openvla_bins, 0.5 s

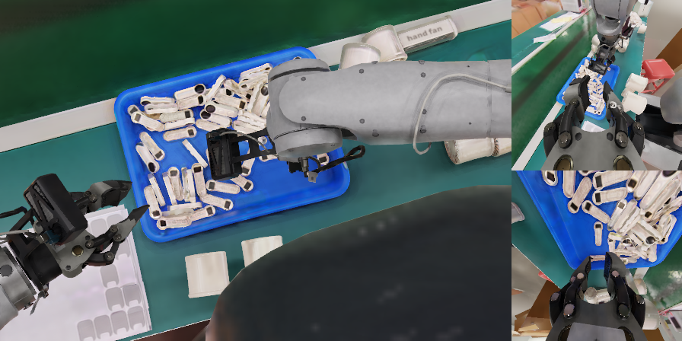R 51 -38 966, -2 14 99, -15 -98 13, 24. L -149 37 772, 77 -51 39, 60 79 -13, 21. Camera 1022, 0 -17 -99

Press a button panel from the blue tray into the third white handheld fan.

128 130 144 129 128 128 49 128 128 128 128 128 128 45
